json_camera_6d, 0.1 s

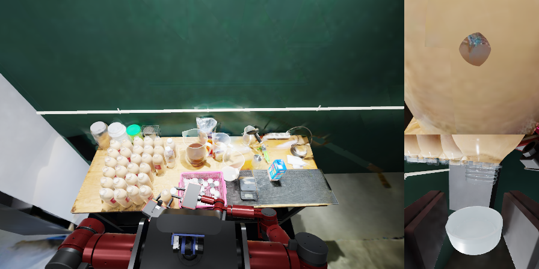R -164 350 1057, -97 -18 16, -24 79 -56, 38. L -232 408 1126, 44 -59 68, 90 35 -27, 72. Camera 1269, 1 -64 -77
{"right": {"position": [-0.164, 0.350, 1.057], "rotation": [0.027, 0.581, 0.813, -0.241, 0.793, -0.559], "gripper": 0.038}, "left": {"position": [-0.232, 0.408, 1.126], "rotation": [0.079, -0.726, -0.683, 0.895, 0.353, -0.272], "gripper": 0.072}}

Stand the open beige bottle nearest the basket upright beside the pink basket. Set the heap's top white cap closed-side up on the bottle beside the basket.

{"right": {"position": [-0.192, 0.352, 1.055], "rotation": [-0.022, 0.669, 0.743, -0.250, 0.715, -0.652], "gripper": 0.032}, "left": {"position": [-0.232, 0.408, 1.126], "rotation": [0.080, -0.728, -0.681, 0.896, 0.353, -0.271], "gripper": 0.067}}
